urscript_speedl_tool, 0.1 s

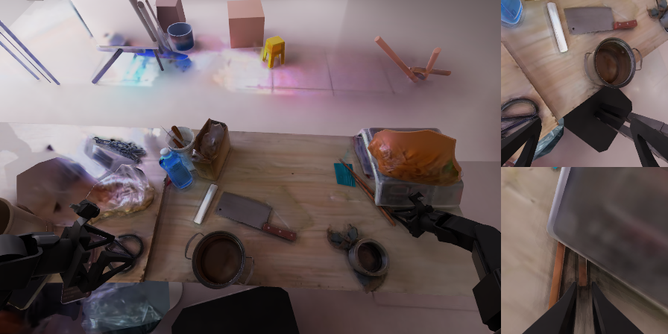R 529 732 203, -32 81 49, 84 0 54, 15. L -288 484 54, 50 84 19, 77 -34 -54, 92. Base. Camera 745, 0 88 47, 100 -1 0

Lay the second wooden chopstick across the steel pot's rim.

speedl(in_tool([-0.088, 0.012, -0.009, -0.04, -0.25, 0.02]), a=5) # right
rq_move(215) # right
speedl(in_tool([0.000, 0.000, 0.000, 0.00, 0.00, 0.00]), a=5) # left
rq_move(22) # left
set_base([0.000, 0.000, 0.00])
